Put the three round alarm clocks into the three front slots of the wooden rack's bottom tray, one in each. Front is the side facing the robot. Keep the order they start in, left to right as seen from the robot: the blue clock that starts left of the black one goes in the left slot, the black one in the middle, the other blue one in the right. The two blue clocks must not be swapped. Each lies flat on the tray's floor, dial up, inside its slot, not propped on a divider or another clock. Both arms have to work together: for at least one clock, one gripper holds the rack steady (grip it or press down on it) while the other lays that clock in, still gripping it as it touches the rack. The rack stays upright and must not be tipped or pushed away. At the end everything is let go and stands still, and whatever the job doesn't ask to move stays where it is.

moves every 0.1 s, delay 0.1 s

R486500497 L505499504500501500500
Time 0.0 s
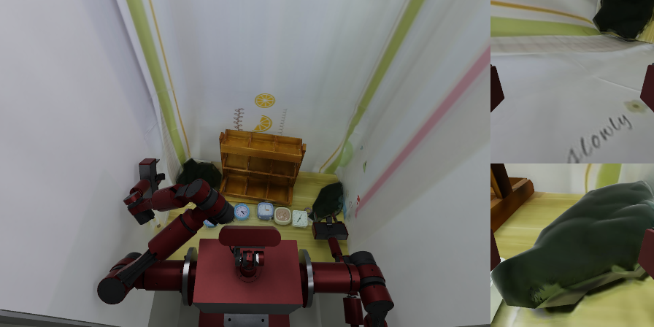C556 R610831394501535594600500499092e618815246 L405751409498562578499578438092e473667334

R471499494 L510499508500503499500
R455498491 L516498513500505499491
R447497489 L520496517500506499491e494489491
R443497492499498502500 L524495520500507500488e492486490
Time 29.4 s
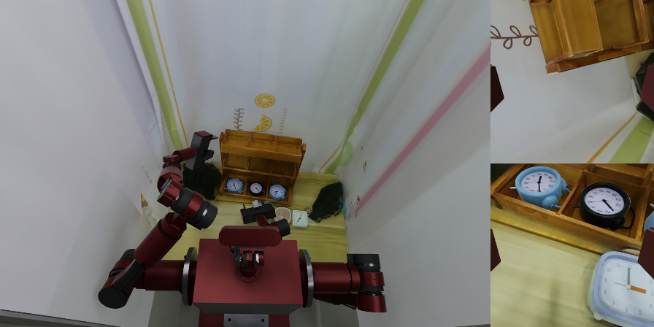C556 R515820402481562576597500524092e566821295 L466742436539562568468578447092e459652325

R503501498
hold
hold
hold
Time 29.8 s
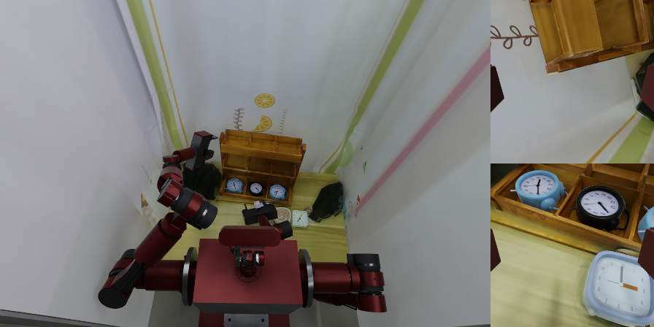C556 R516820402481562576597499524092e567822294 L466742436539562568468578447092e459652325

hold
hold
hold
hold
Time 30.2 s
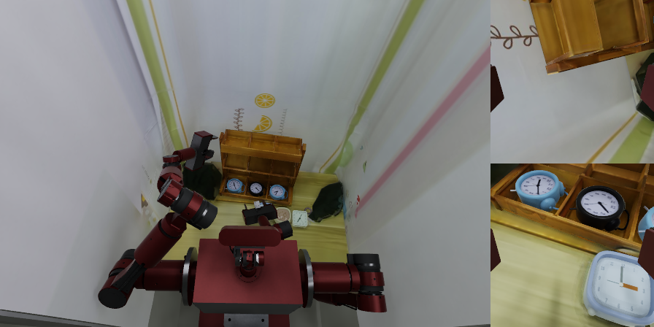C556 R516820402481562576597499524092e567822294 L466742436539562568468578447092e459652324

hold
hold
hold
hold
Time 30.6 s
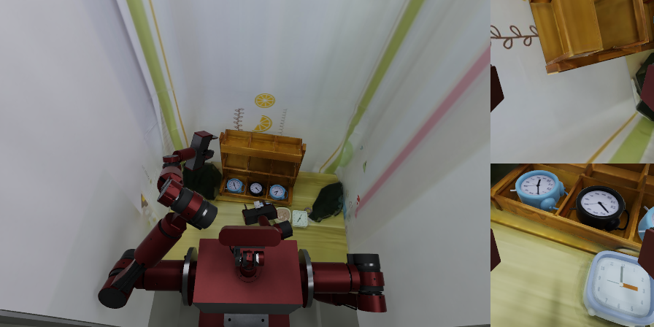C556 R516820402481562576597499524092e567822294 L466742436539562568468578447092e459652324

hold
hold
hold
hold
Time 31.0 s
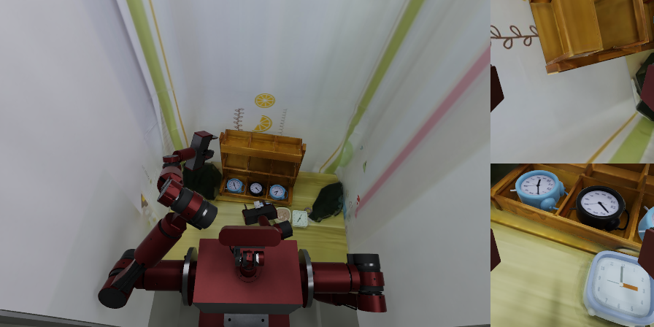C556 R516820402481562576597499524092e567822294 L466742436539562568468578447092e459652324

done
